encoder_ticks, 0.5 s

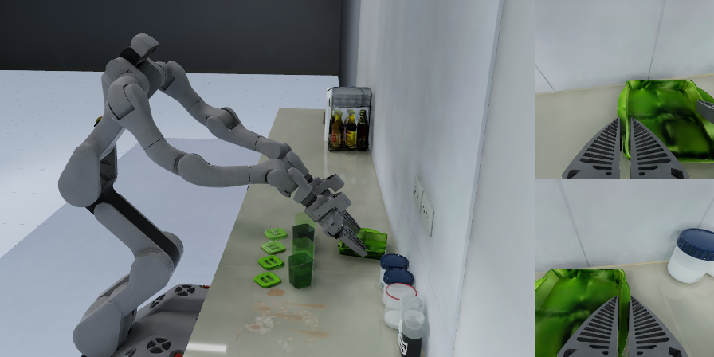R joints -16 -7 -17 -61 33 -42 -27, 791 -217 36, 74 -11 -67, -14 -99 1, 15. L joints 4 -11 36 -37 -35 31 25, 774 -57 41, 74 -12 -66, -16 -99 0, 14. Camera 643 -1827 873, -10 93 -34, 99 11 0
1870,1964,1850,1350,2423,1571,1744,15,2090,1920,2457,1624,1652,2395,2331,14

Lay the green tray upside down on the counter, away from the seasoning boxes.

1856,1959,1874,1213,2459,1451,1696,0,2159,1983,2420,1353,1603,2569,2440,0
